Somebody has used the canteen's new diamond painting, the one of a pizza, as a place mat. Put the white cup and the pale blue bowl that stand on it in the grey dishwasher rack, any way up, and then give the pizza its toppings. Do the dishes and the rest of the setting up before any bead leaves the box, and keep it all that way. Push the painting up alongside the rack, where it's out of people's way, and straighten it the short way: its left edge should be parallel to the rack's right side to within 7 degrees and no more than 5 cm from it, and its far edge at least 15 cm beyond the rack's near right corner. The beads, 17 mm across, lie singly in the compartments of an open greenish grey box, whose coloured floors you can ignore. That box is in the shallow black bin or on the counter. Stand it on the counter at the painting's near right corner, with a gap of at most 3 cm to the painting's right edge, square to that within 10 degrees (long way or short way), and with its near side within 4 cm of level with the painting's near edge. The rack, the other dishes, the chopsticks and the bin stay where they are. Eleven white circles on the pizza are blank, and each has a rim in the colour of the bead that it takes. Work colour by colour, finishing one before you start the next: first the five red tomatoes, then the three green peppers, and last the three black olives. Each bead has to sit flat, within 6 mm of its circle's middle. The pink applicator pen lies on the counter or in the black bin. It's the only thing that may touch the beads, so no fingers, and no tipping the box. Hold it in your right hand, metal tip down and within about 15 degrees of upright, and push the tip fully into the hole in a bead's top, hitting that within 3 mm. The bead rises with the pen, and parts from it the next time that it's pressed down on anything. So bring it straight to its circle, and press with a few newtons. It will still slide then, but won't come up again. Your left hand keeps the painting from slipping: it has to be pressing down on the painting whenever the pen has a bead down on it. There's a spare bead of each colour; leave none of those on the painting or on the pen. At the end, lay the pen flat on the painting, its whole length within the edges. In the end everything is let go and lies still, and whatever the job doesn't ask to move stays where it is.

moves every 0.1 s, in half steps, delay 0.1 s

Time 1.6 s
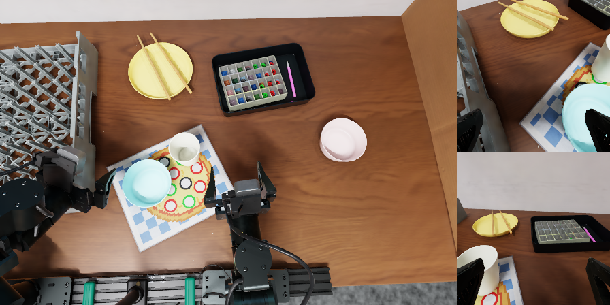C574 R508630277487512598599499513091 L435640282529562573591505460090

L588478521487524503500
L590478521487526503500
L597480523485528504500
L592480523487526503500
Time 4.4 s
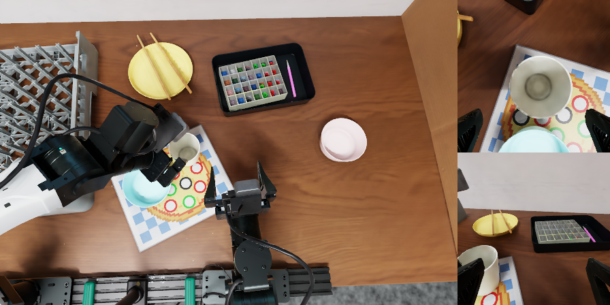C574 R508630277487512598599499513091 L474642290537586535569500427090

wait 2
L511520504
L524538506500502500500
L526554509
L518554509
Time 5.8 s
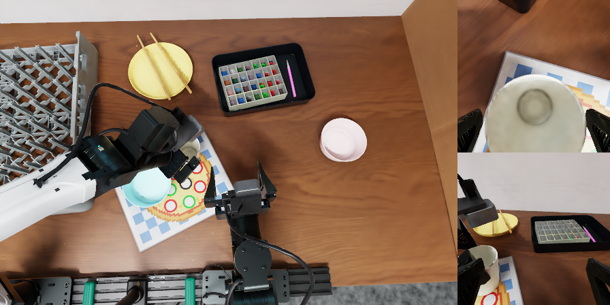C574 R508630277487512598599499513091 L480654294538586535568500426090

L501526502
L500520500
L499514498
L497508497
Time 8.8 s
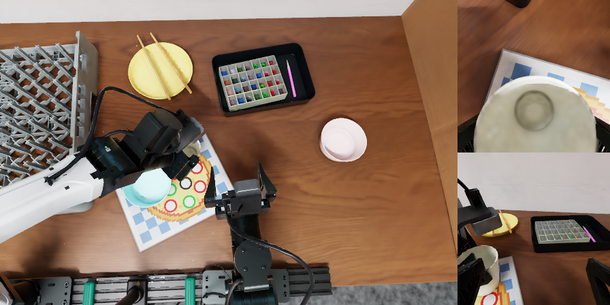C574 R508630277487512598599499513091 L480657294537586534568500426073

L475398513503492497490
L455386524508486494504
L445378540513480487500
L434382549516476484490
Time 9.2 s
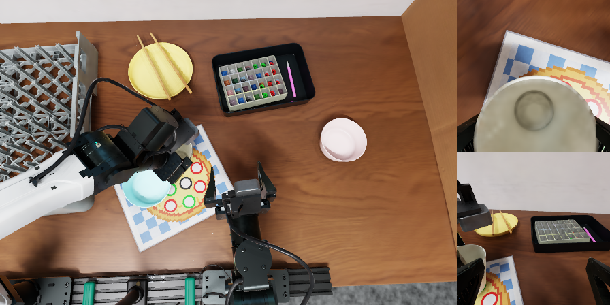C574 R508630277487512598599499513091 L474650293532590531571499429073

L426396546514476488490
L421408537511476491490
L418416532509476495504
L413420530509476495500
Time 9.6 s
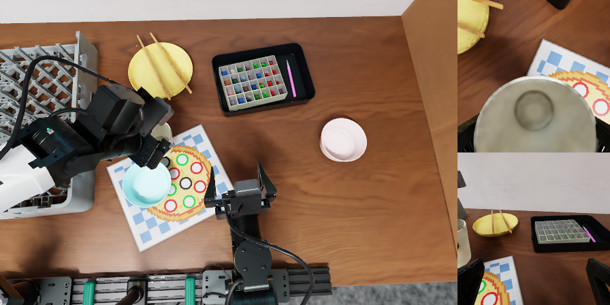C574 R508630277487512598599499513091 L464642298531588536578499437073

L412422529509476495490
L414422528509476495490
L411426527509476495490
L412430529510476497504
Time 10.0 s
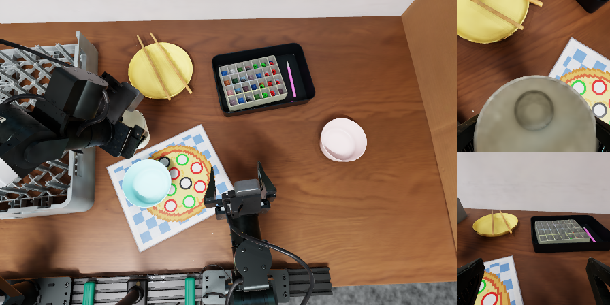C574 R508630277487512598599499513091 L451636302526588539585499447073

L412430529512476495500
L412434529512476495490
L409438529512476495490
L408442527510476497490
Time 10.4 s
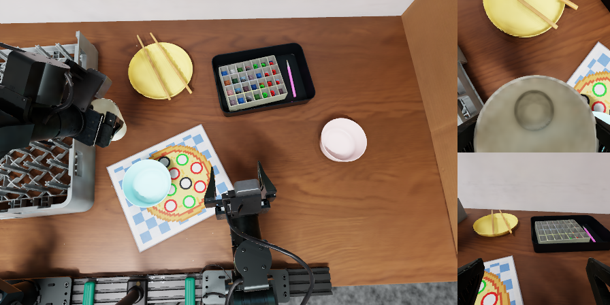C574 R508630277487512598599499513091 L435632307520588543592499460073

L408448524510476497504
L407450523512478498500
L407452523512478498490
L407454520510478499490
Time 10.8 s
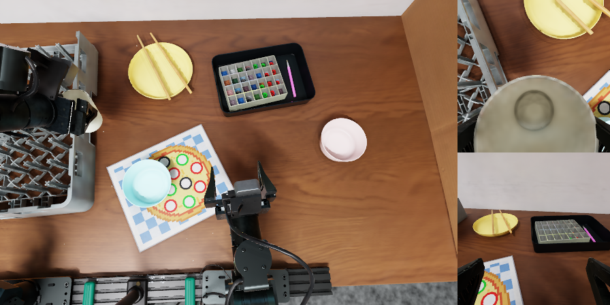C574 R508630277487512598599499513091 L421630311514588546596499473073

L407460520510478499490
L407458520510480499504
L407458520510480499500
L411456522510482499490
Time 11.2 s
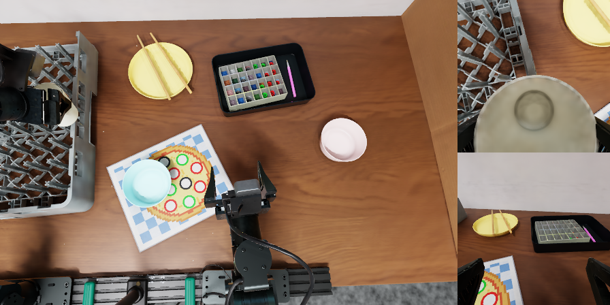C574 R508630277487512598599499513091 L408630314508588547599499485073

L424456521510484499490
L440456521511488501490
L460472518508494501490
L472486516508496501504
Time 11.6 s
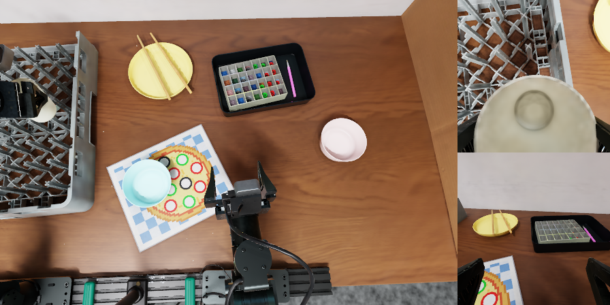C574 R508630277487512598599499513091 L396629316503588548600499496073

L479494515508498501500
L481500511506498501490
L480510501
L481510503
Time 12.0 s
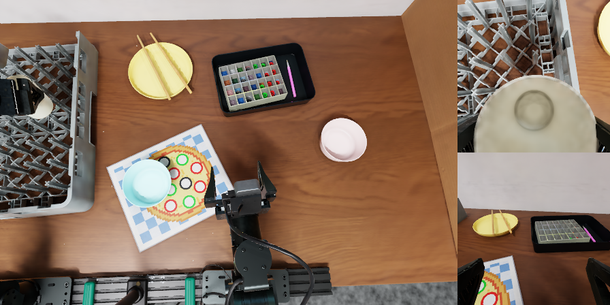C574 R508630277487512598599499513091 L394630318502586550600499497073

L483510501501498502504
L483510501501500502490
L483506501501500502493
L484500503503500500493
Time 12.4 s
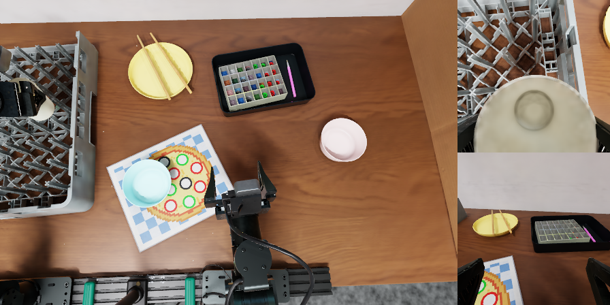C574 R508630277487512598599499513091 L393632318501587550600499498073

L487496503503500500493
L490494501
L490492501
L490492501
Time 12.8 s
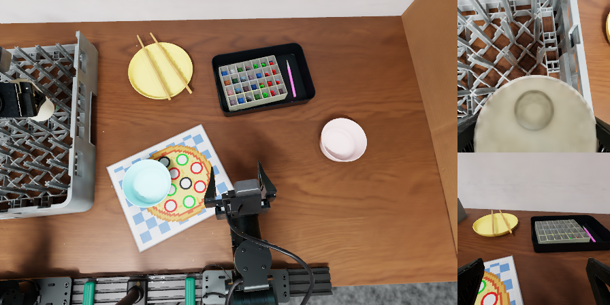C574 R508630277487512598599499513091 L393633318501587550600499499073

L490492501
L493492501
L496492501
L500492500
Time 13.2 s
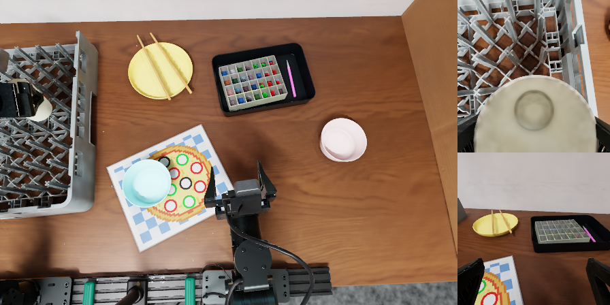C574 R508630277487512598599499513091 L391633318501586550600500499073

L500492500
L501492502
L500492500
L500492500
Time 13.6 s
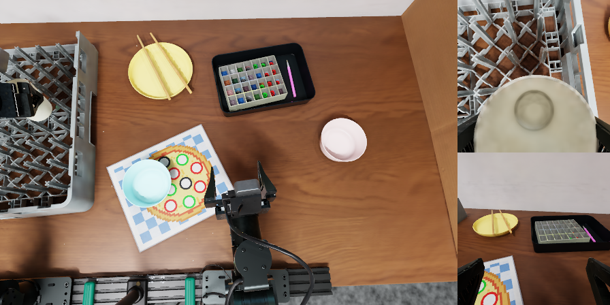C574 R508630277487512598599499513091 L391633318501586550600500498073

L500492500
L500492500
L500494500
L500494500
L500494500
L500494500
L500494500
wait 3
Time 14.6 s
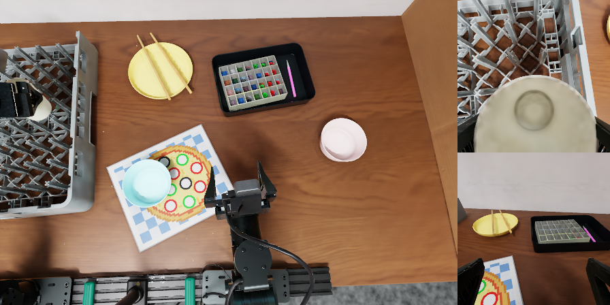C574 R508630277487512598599499513091 L391633318501586551600500498073

hold
L498508501
L498516501
L497522500
L496528495494500499490
L496530495
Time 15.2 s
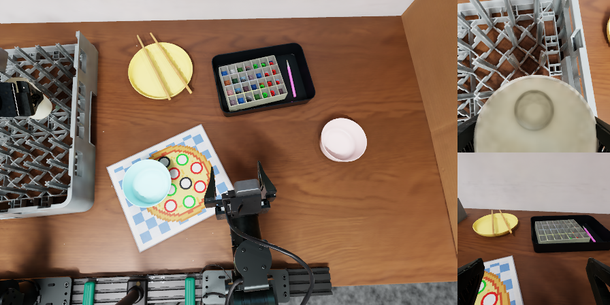C574 R508630277487512598599499513091 L391633319501585552600500498073

L499530498
L500536497496500501490
L500532497
L501528494493500501504
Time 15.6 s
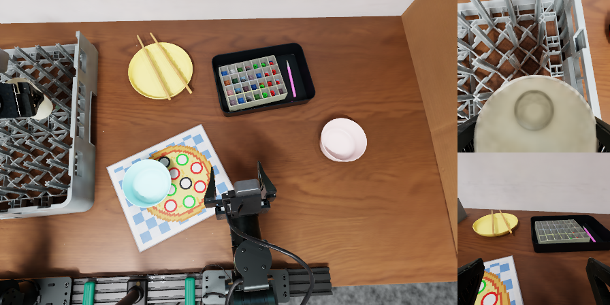C574 R508630277487512598599499513091 L391635319501585553600499499073

L500524497
L500522497496500501490
L500522497
L502524496493500501490
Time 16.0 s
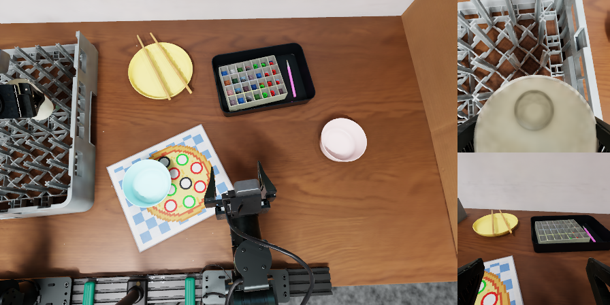C574 R508630277487512598599499513091 L391635319501585553600499499073

L500520497
L500518497496500501504
L502516499
L500512497496500501490
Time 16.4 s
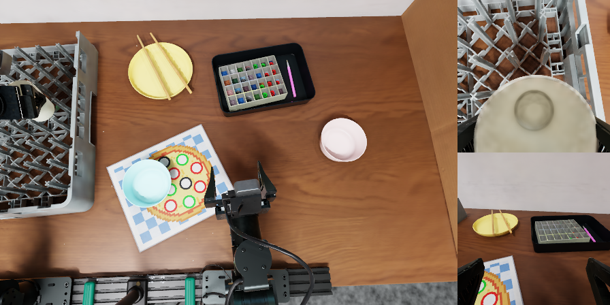C574 R508630277487512598599499513091 L391636319501585552600499499073

L502510499
L502506499
L502506499497500500504
L502506499
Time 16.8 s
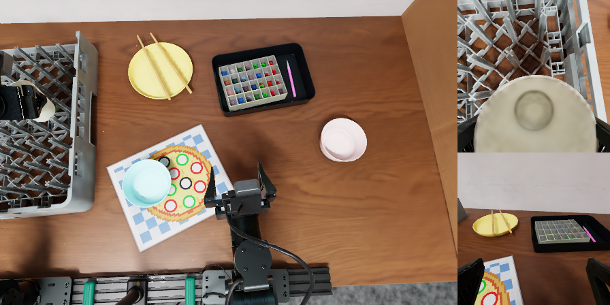C574 R508630277487512598599499513091 L391637319501585552600499499073

L502504499497500500490
L499504498
L499504498
hold
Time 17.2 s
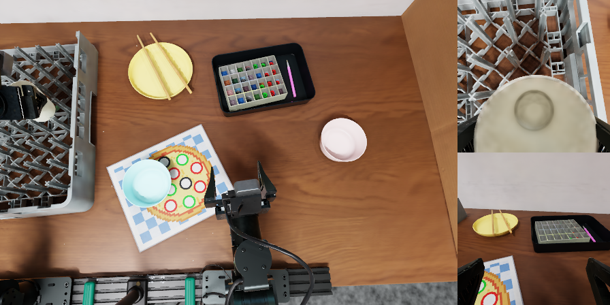C574 R508630277487512598599499513091 L391637319501585552600499499073

L500502500500500500518
L500502500500500500518
L500500500500500500512
L500488503
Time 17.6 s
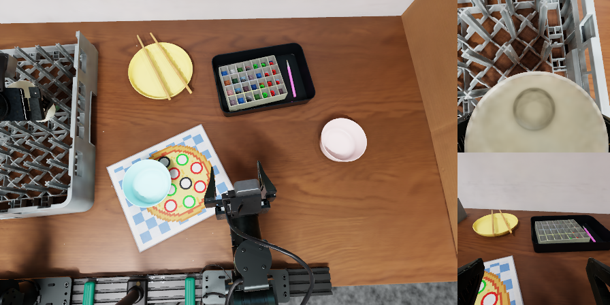C574 R508630277487512598599499513091 L391639318501587549600499499089

L500484503
L500486503
L500486503
L501486502
L500462497507500499500
L499436493508500501500
L501408479508500501500
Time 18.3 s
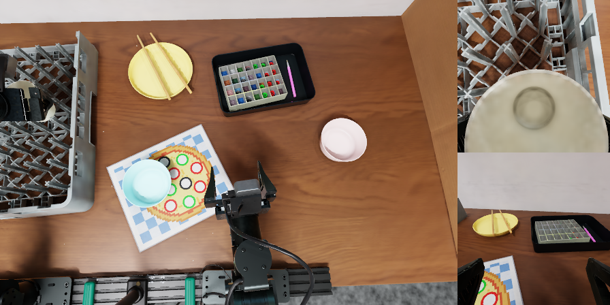C574 R508630277487512598599499513091 L391638317501588548600499499090

L499386477513500500500
L500380474511500501500
L501386473507500499500
L524432472507508502460
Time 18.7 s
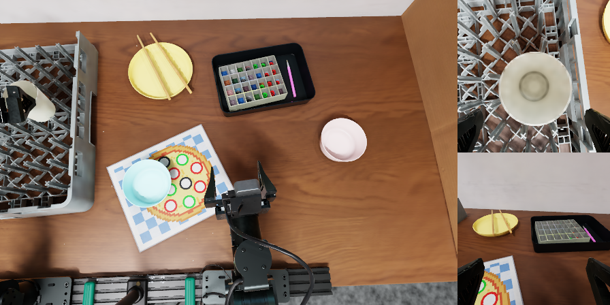C574 R508630277487512598599499513091 L391622310501588548600499499090

L548474470509516505460
L565508459508520506475
L547520466502516506494
L542526465501514507500
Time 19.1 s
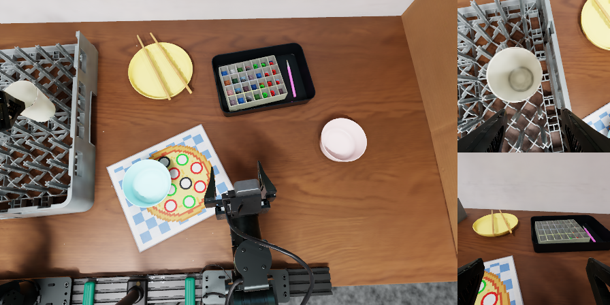C574 R508630277487512598599499513091 L398619306504585552600501491046

L547526463503516510500
L563530453503520510500
L543520467504514507500
L538520468504512507500
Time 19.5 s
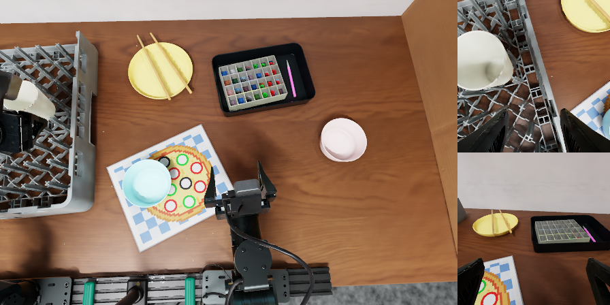C574 R508630277487512598599499513091 L408623299507585552598504480045

L546526464503514510500
L558532454503518510500
L538522468504510507500
L537522469504508507500
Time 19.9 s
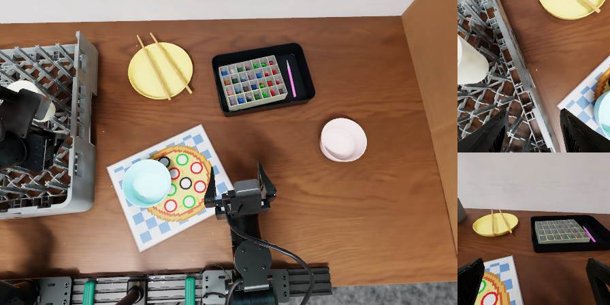C574 R508630277487512598599499513091 L417627293509585552595508469045

L544524466504510507500
L557532455504516507500
L537524469502508506500
L537524469504508507500
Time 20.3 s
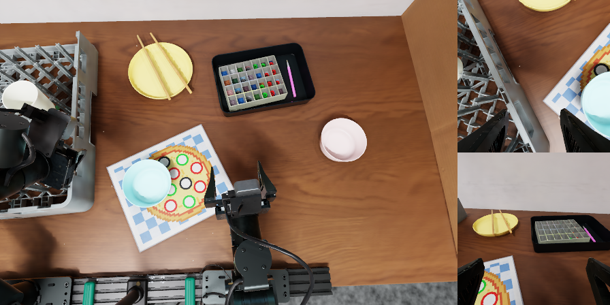C574 R508630277487512598599499513091 L426631287512584553591512460045

L544526466505510506500
L557532455504514507500
L537524469502508506500
L537522472505508506500
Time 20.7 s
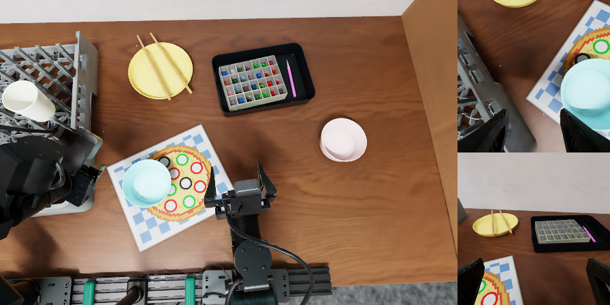C574 R508630277487512598599499513091 L435635280515584552586515451045

L544528469505510509500
L555538457503514510500
L537534472502508509500
L534540472501506510500
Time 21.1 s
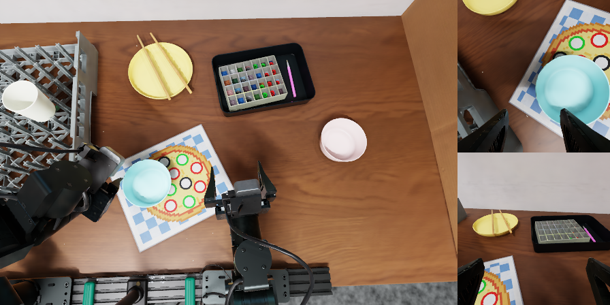C574 R508630277487512598599499513091 L444637274518583553580519443045

L541540468503510510500
L552544462502514512500
L535538471502508512500
L528534477502506509500
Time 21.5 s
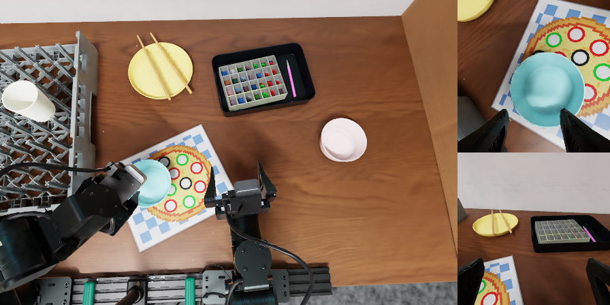C574 R508630277487512598599499513091 L453642267520583552573522436045

L527528483504504507500
L526530481502504509500
L520528483502504509500
L519520489502502506500
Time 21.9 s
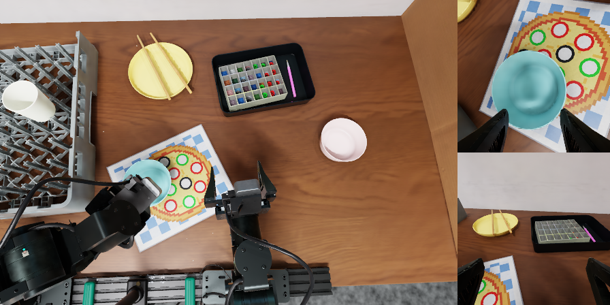C574 R508630277487512598599499513091 L458645263521583552569525432045

L516516494
L515516496503500503500
L517512496
L517510496503502503500
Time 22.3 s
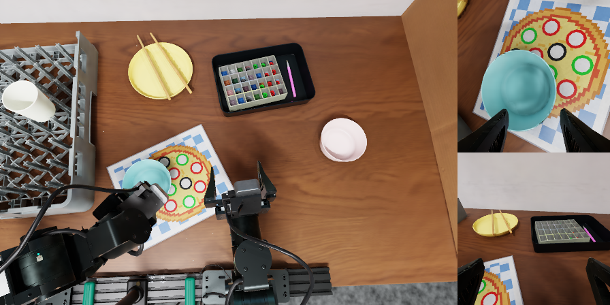C574 R508630277487512598599499513091 L460646262521583552568526431045

L516512494
L514508498
L513502503
L509500508
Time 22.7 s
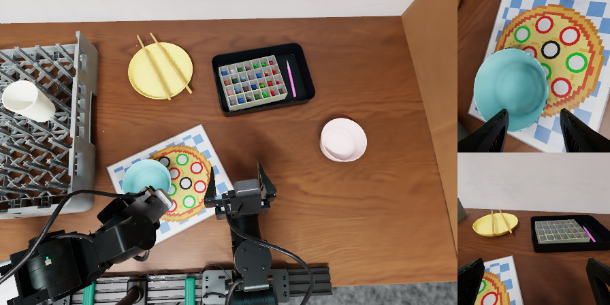C574 R508630277487512598599499513091 L461648260520584551566527430045

L509498508
L509498508
L509498508
L508498506
L508496504
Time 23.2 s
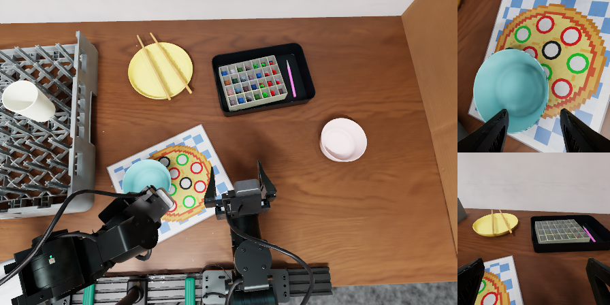C574 R508630277487512598599499513091 L462648261520583552566527430045

L504496502
hold
hold
hold
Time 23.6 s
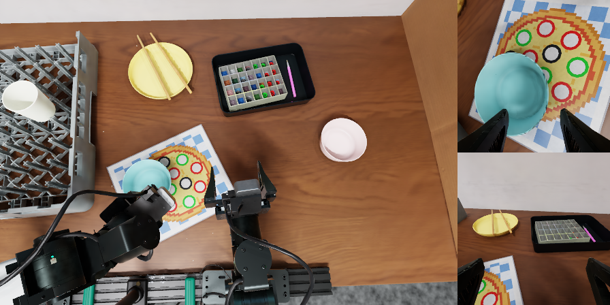C574 R508630277487512598599499513091 L462648261520583552567528431045

hold
L510522502500504500500
L519542507
L508542504498506504500
L493554498496506508500
L489554499496506508500
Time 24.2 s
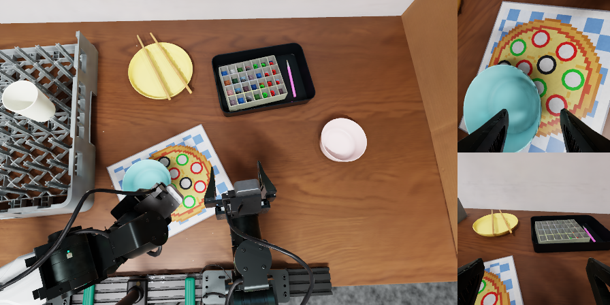C574 R508630277487512598599499513091 L468650263524580554568526431045

L485564497496504511500
L479556494495504512500
L478550495495504512500
L479544497495504509500
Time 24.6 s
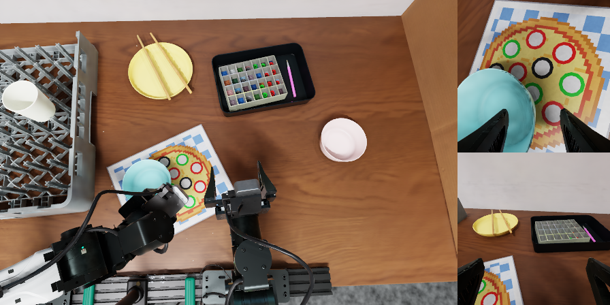C574 R508630277487512598599499513091 L469655264524581554567527431045

L477546498495504509500
L475546498495502509500
L475546498493502511500
L475546498493502511500
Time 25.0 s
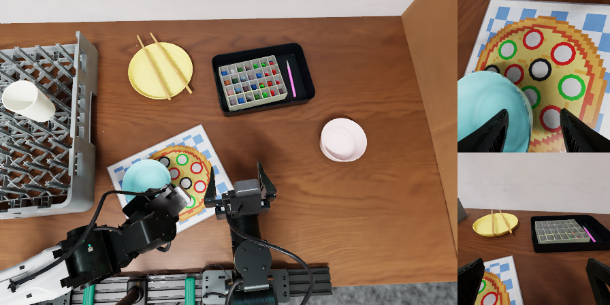C574 R508630277487512598599499513091 L470658264525580554567527430045

L475544498495502509500
L473538496494502508500
L472532495495502509500
L472528495495502509500
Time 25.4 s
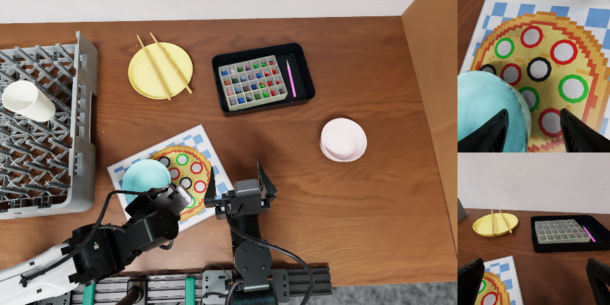C574 R508630277487512598599499513091 L470660265524580554566527430045

L474526493494502508500
L474526493494502508500
L474526493494502508500
L481520495495502507500
L492512496495502504500
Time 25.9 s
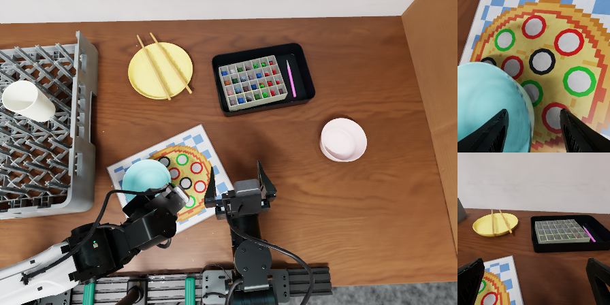C574 R508630277487512598599499513091 L467663265522582553566528430045

L496506498
L496504498
L496502498
L497502497
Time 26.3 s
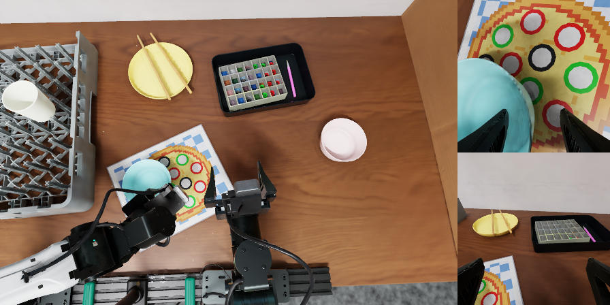C574 R508630277487512598599499513091 L467664264522583552565527429045

hold
hold
L500500500500500500460
L500500500500500500460
L500500500500500500478
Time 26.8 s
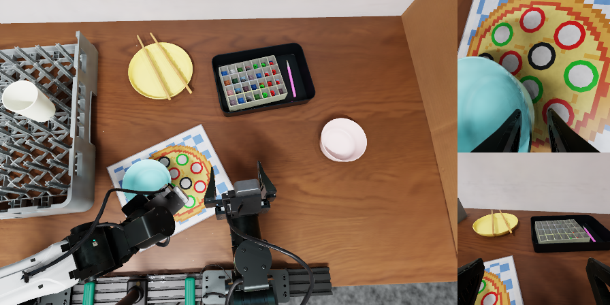C574 R508630277487512598599499513091 L467664264522583552565527429005

L500500500500500500495
hold
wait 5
L505476503502500499496
L512450505502500496496
